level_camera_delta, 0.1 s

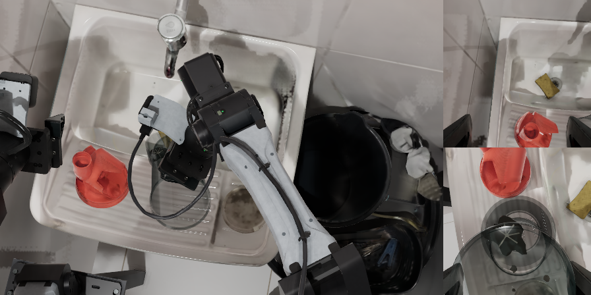R -74 936 165, -48 87 -10, 36 30 88, 78. L -268 804 196, 9 76 65, 99 0 -13, 72. Camera 1073, 0 98 19, 100 0 0

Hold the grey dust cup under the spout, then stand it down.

R500502499499499499486 L500500500500500500501
